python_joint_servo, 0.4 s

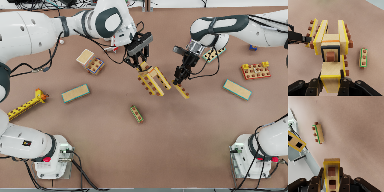R joints 4 26 26 -118 39 109 -29, 324 -145 133, -68 44 -59, 26 -60 -75, 31. L joints -12 13 -34 -109 -24 117 105, 355 39 263, -37 -33 -87, -66 75 0, 32. Camera -89 23 1038, 35 1 -94, 0 -100 -1
right.servo_j([0.061, 0.447, 0.450, -2.064, 0.672, 1.903, -0.504])
right.gripper.move(0.031)
left.servo_j([-0.217, 0.235, -0.586, -1.903, -0.425, 2.036, 1.829])
left.gripper.move(0.032)

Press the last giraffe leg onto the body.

right.servo_j([0.008, 0.669, 0.497, -1.807, 0.698, 1.725, -0.756])
right.gripper.move(0.000)
left.gripper.move(0.000)
